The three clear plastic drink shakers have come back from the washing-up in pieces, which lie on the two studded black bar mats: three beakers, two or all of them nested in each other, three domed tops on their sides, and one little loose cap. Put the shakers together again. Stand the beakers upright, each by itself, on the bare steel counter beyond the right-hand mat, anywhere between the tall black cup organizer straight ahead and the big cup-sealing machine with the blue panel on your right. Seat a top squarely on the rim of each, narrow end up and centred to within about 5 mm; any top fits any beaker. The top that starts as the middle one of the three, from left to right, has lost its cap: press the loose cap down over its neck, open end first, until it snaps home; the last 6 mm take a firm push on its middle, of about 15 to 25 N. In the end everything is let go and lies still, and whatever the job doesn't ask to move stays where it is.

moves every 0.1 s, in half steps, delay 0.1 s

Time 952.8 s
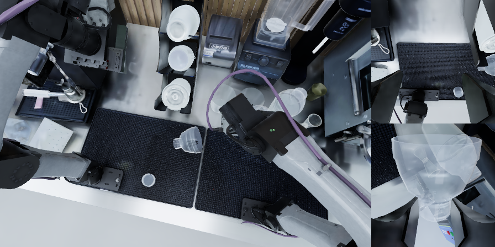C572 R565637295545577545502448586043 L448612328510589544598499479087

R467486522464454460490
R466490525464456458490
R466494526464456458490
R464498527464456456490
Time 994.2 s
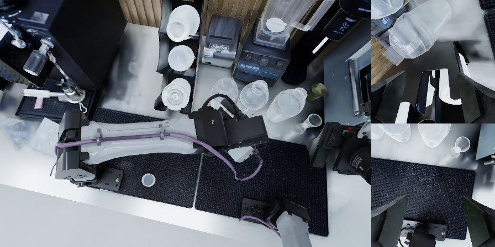C572 R582615277507569572600496493082 L522640306527581553438556446075

R485504574522502498495 L499496484487484476500
R477504577526502499495 L495496485486482476500
R463510586529498501500 L487498484486480476500
R476500567525502502500 L496498487488484480500
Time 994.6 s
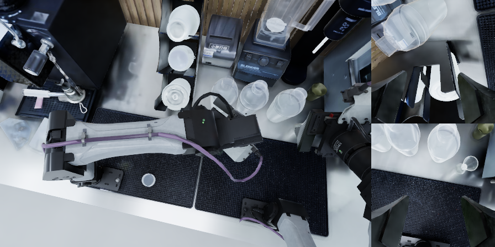C572 R578618287504564577600496498077 L518638304529581551447558438075

R474492572528504499495 L492496489488484480506
R467494577530502499495 L486498490486482480506
R455506586530500499500 L478496492484478479500
R470502569524504500500 L487496494487482482500
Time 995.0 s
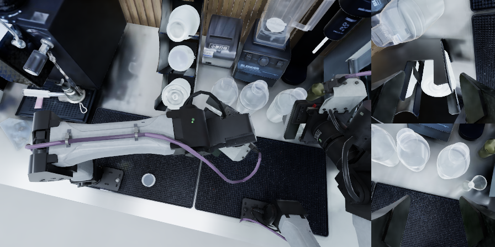C572 R570621298501555583600495503073 L514635302532581549458559431081

R468508561520502500500 L483496497487480482500
R461518556516498499500 L477500496487478484500
R447532554512492500500 L467502496485476486500
R457528544508496501500 L475500496488480488500
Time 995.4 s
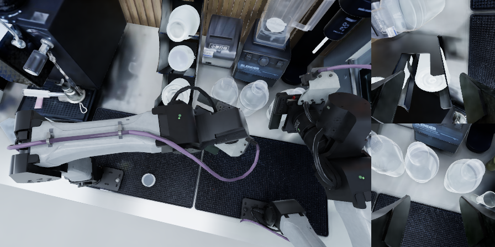C572 R564626306498552585599493507073 L510633302533580549469559425081

R463526553510498500500 L465496496485476484500
R464524561514500499500 L453494496483470483500
R471518552512500500500 L461498497485476486500
R482508534510502500500 L457492498485472484500
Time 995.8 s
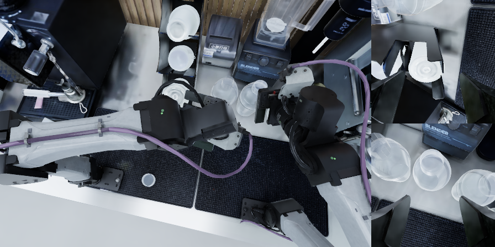C572 R559631312496552585599491510073 L504630302534580549481557420081

R493490518511504502500 L451494497485468482500
R496488511511504502500 L436494497482462481505
R495492507507502503500 L431488498482460479505
R493496505507502503500 L431486498482458479505
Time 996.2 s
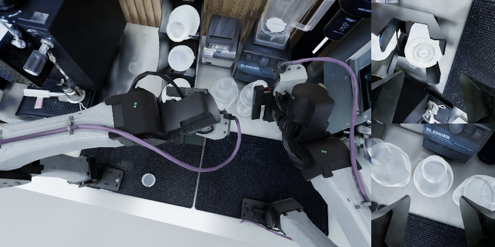C572 R558632315497551586599490509073 L495626303533580550499554416084

R494498503 L430490496482458479500
L430496494482458481500
L428496493482458481500
L430496492482456481500
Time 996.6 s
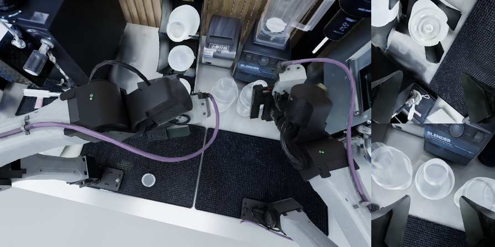C572 R557632316497549587599491508073 L482621303532579552522548415086

L430496492482456481500
L431498490482456481500
L433500488485458482500
L434502484484458481500
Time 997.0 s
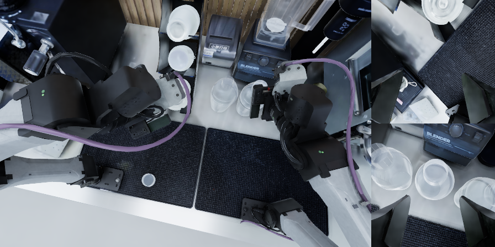C572 R558632316497548587599491508073 L469617303529579555545539420086

L436504483484458481500
L438504483484456481500
L442504482484456481500
L448506481486460480500
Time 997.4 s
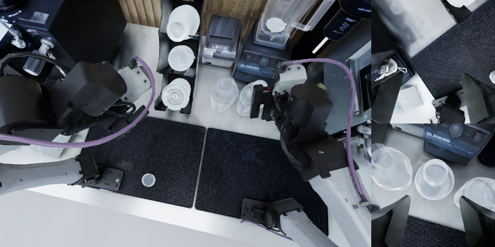C572 R558631316497548588599491508073 L456615301525578557565530430086

L452508480488462480500
L457510477488464478500
L465510478488464478500
L479512484487470482500
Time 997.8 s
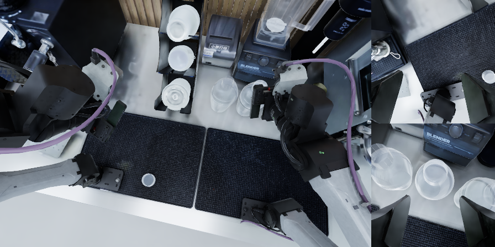C572 R558631316497548588599491508073 L446614298523577560580520444086

L487514486487474484500
L494516487487478486500
L498516488489480486500
L500514490489482486500
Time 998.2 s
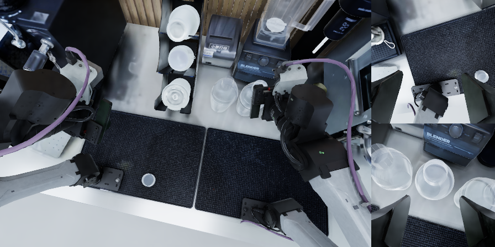C572 R558631316497548588599491508073 L441614295521577560588512454086

L503510493492486487500
L505510495492488489500
L505510493492488489500
L503512493492488491500
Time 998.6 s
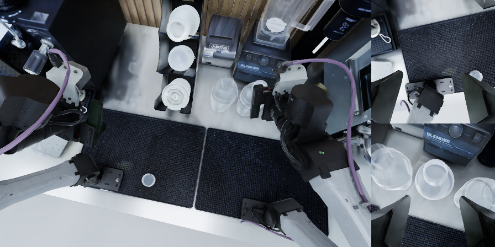C572 R558631316497548588599491508073 L439614293522576561592505460086

L508510497495492493500
L510508500495494495500
L515506503495496497500
L515506505
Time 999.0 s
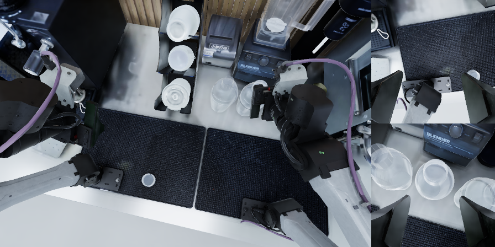C572 R558631316497548588599491508073 L437615291522576561593502463087

L515506505
L515506505
L515506505
L514504508
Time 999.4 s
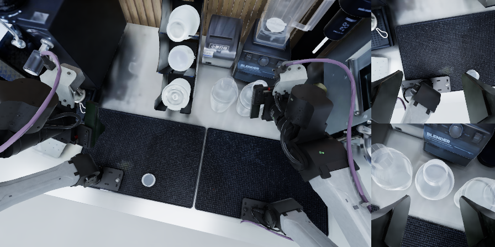C572 R558631316497548588599491508073 L438615291522577560593501464087

L514502508
L509500506
L509496504
L507496505
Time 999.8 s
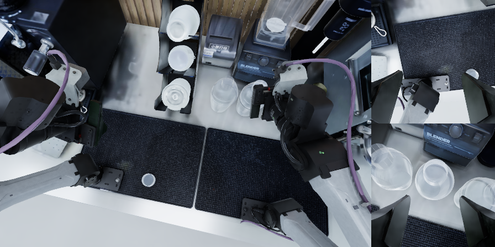C572 R558631316497548588599491508073 L439616292521578559594501465087

L505496503
L502496502
hold
hold
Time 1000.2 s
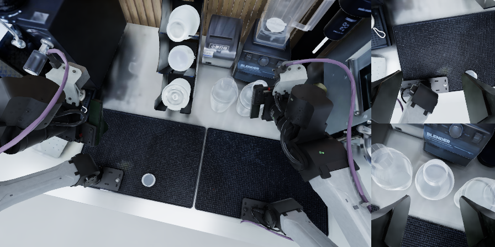C572 R558631316497548588599491508073 L439616292522578559594501465087

hold
R497498515504498501500
R493494530509496504500
R496510543505498503500
R498524553503500504500
R500526547500500502500
